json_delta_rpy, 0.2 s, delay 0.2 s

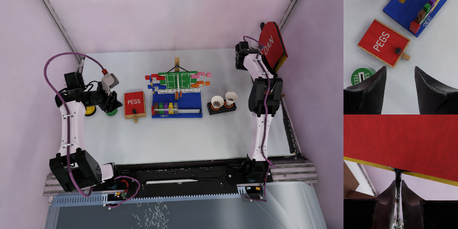R 444 -478 161, 5 -95 -32, -11 -32 94, 6. L 300 262 217, 48 -67 -57, -81 -59 0, 40. Camera -184 38 978, 47 -1 -88, -4 -100 -2

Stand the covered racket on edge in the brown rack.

{"right": {"position": {"x": -0.1, "y": 0.1, "z": 1.0}, "grip": 0.00}}
